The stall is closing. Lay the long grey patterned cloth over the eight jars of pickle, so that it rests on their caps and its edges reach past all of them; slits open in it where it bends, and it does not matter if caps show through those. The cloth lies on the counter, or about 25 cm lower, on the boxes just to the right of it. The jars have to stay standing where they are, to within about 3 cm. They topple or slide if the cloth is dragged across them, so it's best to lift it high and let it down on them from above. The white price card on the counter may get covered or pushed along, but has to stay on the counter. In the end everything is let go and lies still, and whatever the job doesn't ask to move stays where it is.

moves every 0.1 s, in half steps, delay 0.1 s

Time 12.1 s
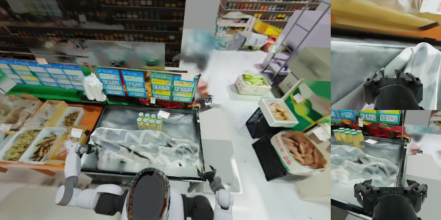C551 R582784337485557581598498519103e565745191 L327828390501591542502458591033e362741276

L500508488498500501486
L499510487497500499489
L498512482497500499487
L498512482497500499488
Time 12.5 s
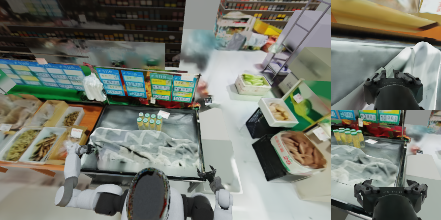C551 R582784337485557581598498519103e565745191 L328828390501590543502457590022e362740275

L499512484497500502479
L500512486496500500479
L499512487496500500480
L499512487
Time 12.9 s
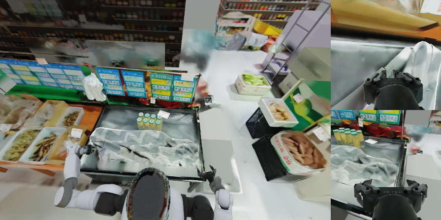C551 R582784337485557581598498519103e565745191 L327828389501590543502457590020e362740274

L499512487
L500510488
L500510488
L500510488
L500510488
L500510488
L500510488
L500510488
L500510488
L498510489
L498510489
L500510488
L500510488
L498510489
L500498493510500501490
L500486496522500501490
L501484497519500500490
L502474506523500499490
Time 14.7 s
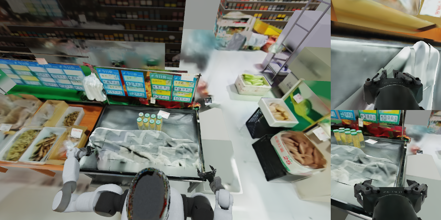C551 R582784337485557581598498519103e565745191 L327828387501587549502451587019e362741268

L501462516533500500490
L502470511525500498490
L504466514528502499490
L502454522538502500490
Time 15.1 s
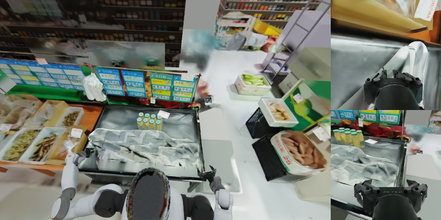C551 R582784337485557581598498519103e565745191 L327823389501576566503434575019e364743259

L502474511525500498490e502496470
L500482507509498499490e492484491
L496480512
L500484512
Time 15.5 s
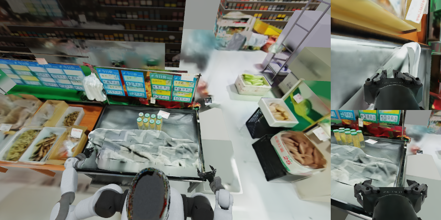C551 R582784337485557581598498519103e565745191 L328821389501569572502428569019e364743255

L499486510
L499486510
L499486510
L500490507
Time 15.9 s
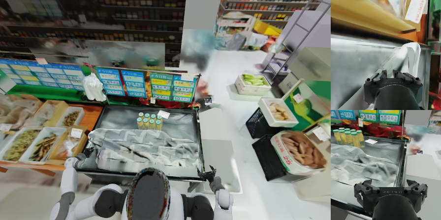C551 R582784337485557581598498519103e565745191 L328821389501569572502428569019e364743255

L499494506
L499496503
hold
hold
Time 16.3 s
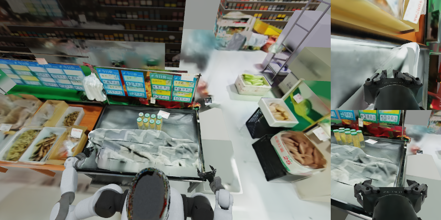C551 R582784337485557581598498519103e565745191 L328820390501568573502427568019e364742255

hold
hold
R499506510493502504494 L497488499499500513490
R498510520489504509494 L493476497497500525490
R498504523493502507495e553504521 L501480497497500521490
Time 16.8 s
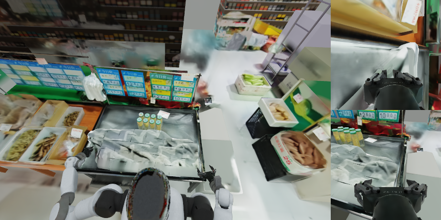C551 R582785338485560579598502518099e569746193 L326817390495569573507428569019e364742253

R499508522493502507494e568492518 L502482496497500521490
R498516520486500509495 L498480494494500528490
R499514517490500506500 L500484493495500522490
R500518514486500504493e612432524 L500484496495502522490
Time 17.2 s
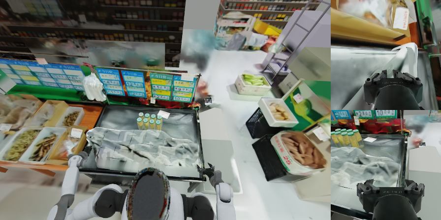C551 R582785343482563576598509516094e582743197 L325813390484568571517431570018e363739250

R497518518485504510494e622422536 L492484491494500528490
R497516511488498503500 L496488493497500521490
R497518511489500505493 L496494493495500515490
R499520517486504509494e570462548 L487496491492498517490
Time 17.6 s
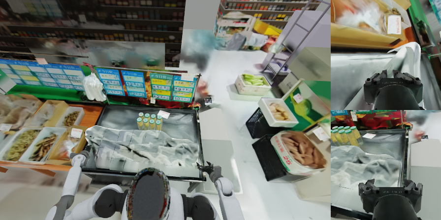C551 R581788346480568571598515513088e601732203 L324809389474567570527436572018e363737249

R502516522488502507495e572458554 L486494492493498519490
R503520519487500506491 L484500493493498511490
R501522521485502507492 L479508489491496508490
R502518525486504509494e556468562 L473508491493494507490
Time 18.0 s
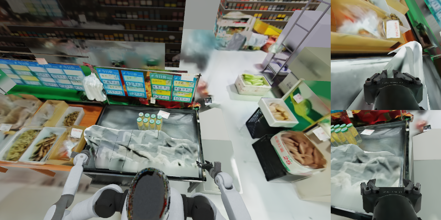C551 R580791350477572565597522510079e612727212 L322808389467567567532441574017e361736250

R501516521490502506500e549462555 L477508493494496506490
R505518518489502505492 L477512493492496503490
R503522519488502507492 L474514493489496502490
R503518524488502507494e543450565 L474516493491496501490
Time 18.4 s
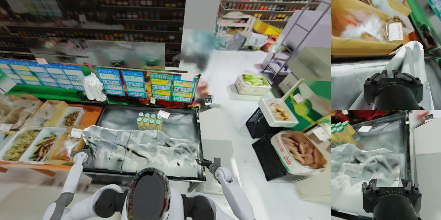C551 R580794354473576559596529506072e621721223 L318809388464569563531445578017e360735252

R504518521490504506500e544436567 L479518492491496501490
R506520513489502502493 L482520490491496496490
R504524507490502504493 L484518493491496494490
R504516514493502504494e524450553 L484520493492496491490
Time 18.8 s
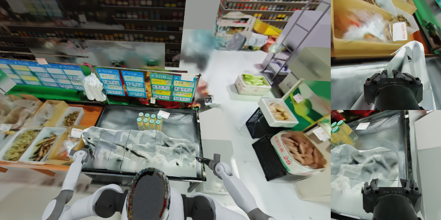C551 R580797358471579555594534501065e628712235 L316811388464572559529448581017e359734256

R504514514493500504500e524446556 L486520492493496493490
R504516510492500503500 L485516491491496494490
R504514507492502503500 L487516491492496495490
R502512503 L487512494495498496490
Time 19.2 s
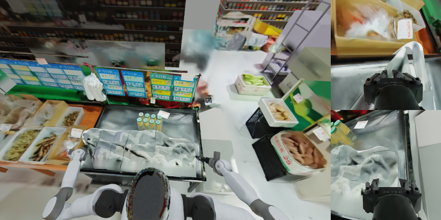C551 R580800361468580551593537499062e632704244 L315814388468577555524450583016e359733259

R505508508498500501493 L490516492495498496490
R502508506497500502493 L489514493495498496490
R504508507495502503495 L490514492495498496490
R503508508 L489514490493498497490
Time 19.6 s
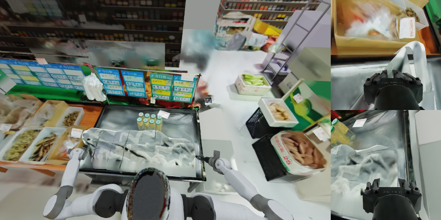C551 R580801362467581549592539498056e633699250 L314816388470579554522451584016e358733261

R504510507496502500500 L489514490492498495490
R500512504494500502500 L490514492494498494490
R503512505495500503500 L489514493495496496490
R505512504 L489516490493496497490
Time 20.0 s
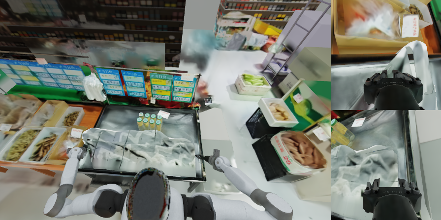C551 R579802364466581547591541496056e634695256 L313817388473581551519452586016e358733263

R504512502496502500500 L490514492493498497490
R500510504494502502500 L490514492495498496490
R502510503 L489514490495498496490
R504506502 L489510490
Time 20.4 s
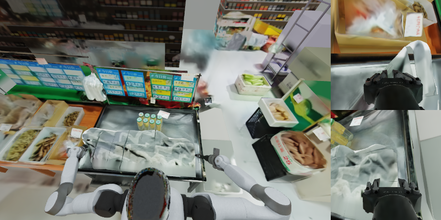C551 R580804365465582545591542494056e634692261 L313819388475583549517453587016e358733265

L490506492
L493506493
L495506492
L496506493
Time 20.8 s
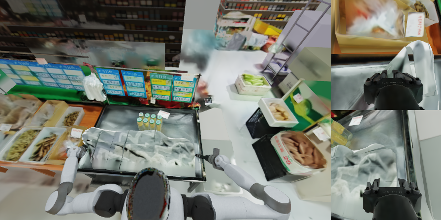C551 R580804365465582545591542494056e634691262 L312820388476584549516454587016e358733266

L496504493
L496504493
L497502495
L498502497
L498502497
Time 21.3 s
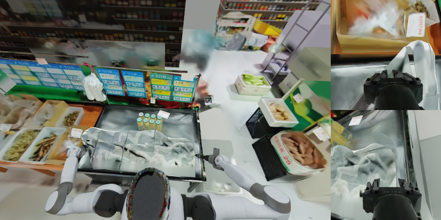C551 R580804365465582545591542494056e634691262 L312820387475584548516454588016e358733266

hold
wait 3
L503500501503500498514
L506498501507502496506
L510498501507502493526
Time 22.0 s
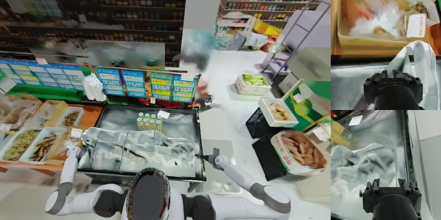C551 R580804365465582545591542494056e634691262 L312820387476584549516454587020e358734265

L513500499507502493520
L514502500514504491529
L516504499517506489518
L514506496523506488519
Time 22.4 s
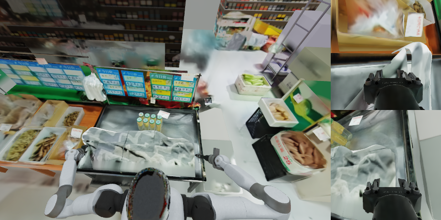C551 R580804365465582545591542494056e634691262 L313820387481580557515445582054e360736261

L511504495529506486511
L508510490529504486513
L506508491528504487508
L506506494520502490505
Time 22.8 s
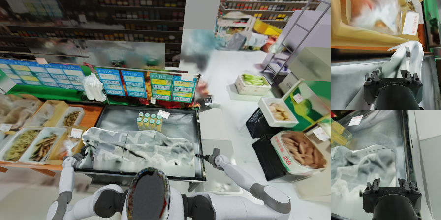C551 R580804365465582545591542494056e634691262 L315820387490569571513430570068e362739255

L503506493520502490509e502500492
L508502497526504488508e500498496
L505512490516504492506
L504512491507502496500
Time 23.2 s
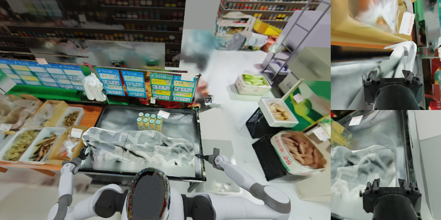C551 R580804365465582545591542494056e634691262 L316821386495558581510419558078e363740253

L504500502
L506496506
L507498503
L507498503
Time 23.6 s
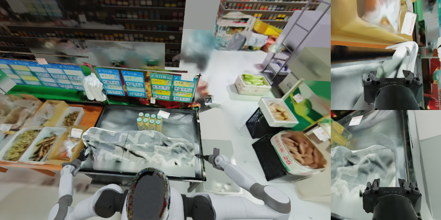C551 R580804365465582545591542494056e634691262 L315822385496557582509418557079e364741253

L507498503
L504498502
L504498502
hold
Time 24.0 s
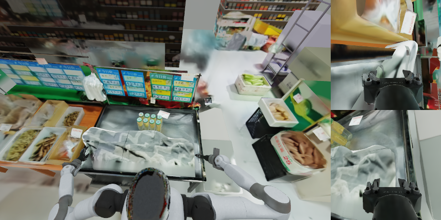C551 R580804365465582545591542494056e634691262 L316822385497556583509418556079e364741253

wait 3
L510502505501500494500
L520504509501500490500
L515506505499500491500
L511504507500500493500e488484510
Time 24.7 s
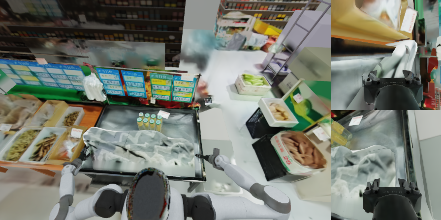C551 R580804365465582545591542494056e634691262 L319822387499556583505417556079e364741254

L512506511500500493500e485480514
L513508509
L508506509
L506502513
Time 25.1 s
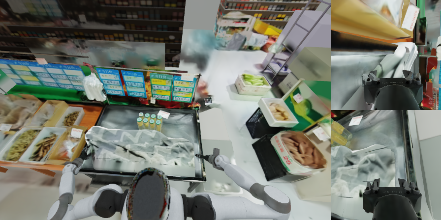C551 R580804365465582545591542494056e634691262 L321822389501555583502417555079e362740256

L504502514e492488517
L500502512e489484516
L500502512
L500500512
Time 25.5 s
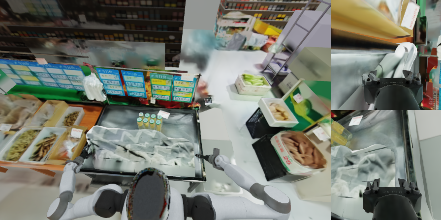C551 R580804365465582545591542494056e634691262 L321823392501555583502417555079e361739258

L499500510
L498500508
L498500508
L498500508e493490511
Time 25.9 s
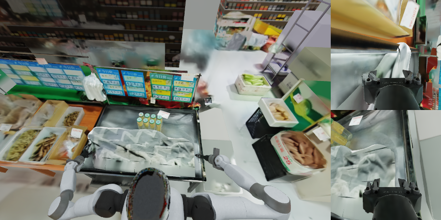C551 R580804365465582545591542494056e634691262 L322822394501555583502417555079e361739260

L498502508e492490514
L499500510
L499500510
L497498511
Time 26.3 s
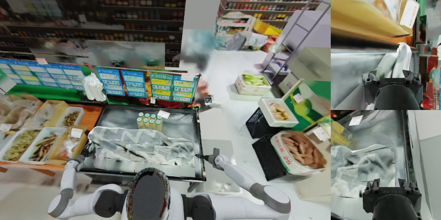C551 R580804365465582545591542494056e634691262 L322823396501555583502417555079e361738262

L496500509
L498502508
L499502503
hold
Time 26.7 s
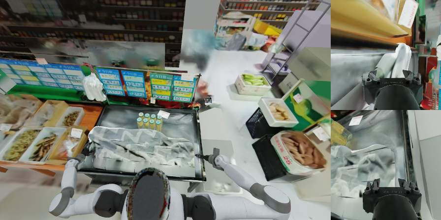C551 R580804365465582545591542494056e634691262 L322822398501555583502417555079e361739264

hold
hold
hold
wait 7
L497506499483500499490
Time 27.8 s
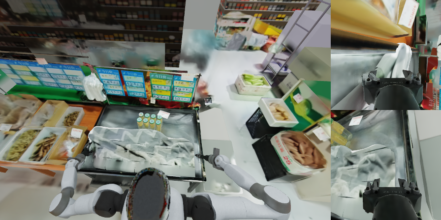C551 R580804365465582545591542494056e634691262 L322823398501555583502417555079e361738264

L497512499468500499490
L498502508468500501483
L502506506469500500488
L502506503478500499492
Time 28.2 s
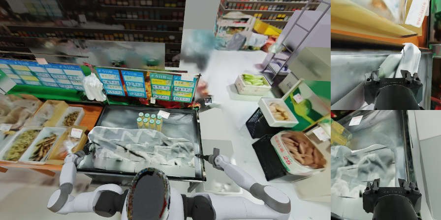C551 R580804365465582545591542494056e634691262 L321826396501572570502430572064e359735269

L498500504481500500486e507510526
L498508497478500499487e508516528
L499502503481498500491
L498502501486498500483
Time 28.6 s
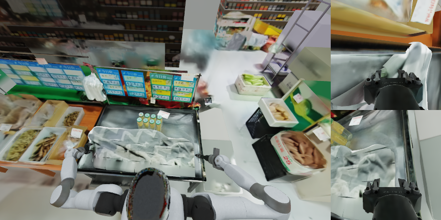C551 R580804365465582545591542494056e634691262 L321827395501582557502443582049e359736274

L499504498488500500485
L500504496488500500490
L500500500493500500500
L499500498499500498485e507512503
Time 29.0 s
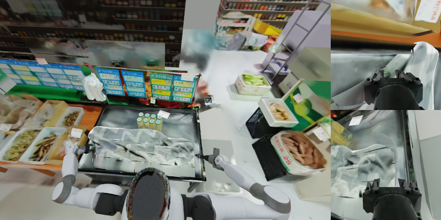C551 R580804365465582545591542494056e634691262 L321828394501587549503451587035e360736278

L498502494502500499485e506514494
L499506491500498500489
L500506493
L501506494500500500478
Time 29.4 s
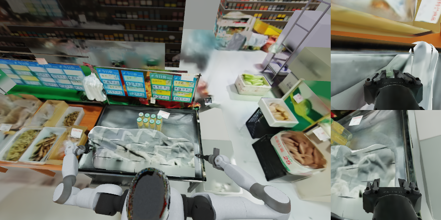C551 R580804365465582545591542494056e634691262 L321828394501587549502451587022e360737278

L500504496500500500478
L500504496499500498479
L501504497497500499479
L501504497498500501479
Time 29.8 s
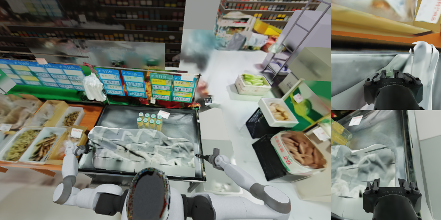C551 R580804365465582545591542494056e634691262 L321828394501587549502451587021e360737278

L501504497
hold
hold
hold
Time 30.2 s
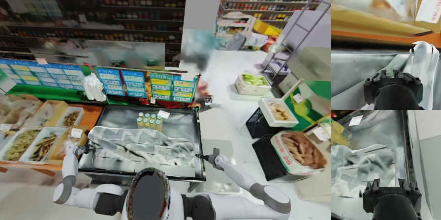C551 R580804365465582545591542494056e634691262 L321828393500587549502451587021e360736276

L498490497504502507490
L497478495509502514490
L496468498511502517490
L499470503509502514490
L500468504509502514490
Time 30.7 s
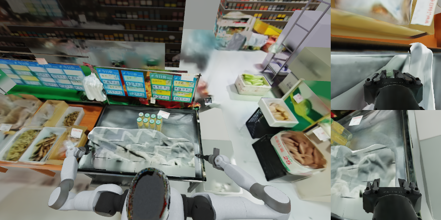C551 R580804365465582545591542494056e634691262 L320825392494585553507447585021e358734270

L498464504512504516490
L498462504513504518490
L499470503509502514490e502500470
L500468504509502514490e505504471
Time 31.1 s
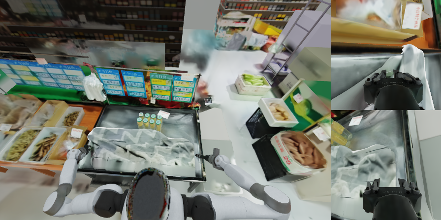C551 R580804365465582545591542494056e634691262 L319820391486580558515443581021e357732264

L498464504512502516490
L497462502513502518490
L497470502511502514490
L490472504509500514490
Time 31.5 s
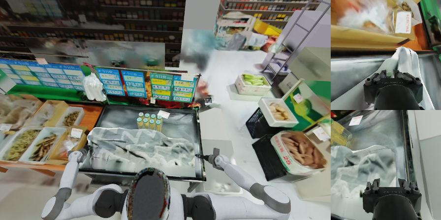C551 R580804365465582545591542494056e634691262 L319815391478573564523440577021e358732257

L481472500507500515490
L477470498506500517490
L482478497505498511490
L477486498501498509490
